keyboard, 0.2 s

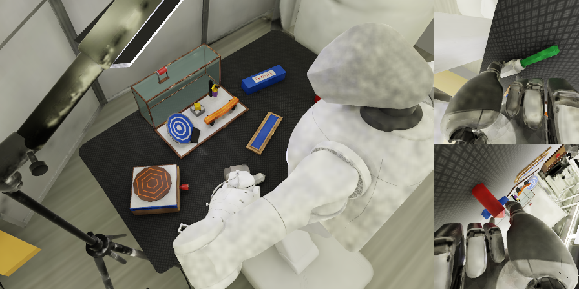R 463 972 857, -81 58 -6, 7 0 -100, 47, tips -45 -69 201, -41 -124 201, -18 -77 99, 1 -78 93, 19 -85 82. L 110 1016 444, 22 97 2, -44 8 89, 46, tips -51 71 199, -50 126 200, -21 74 101, -1 77 95, 18 83 84. Camera 1043, 0 86 52, 100 0 0

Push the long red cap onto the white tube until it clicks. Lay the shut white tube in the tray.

R> a2 f3 z2 L> d1 f2 z2
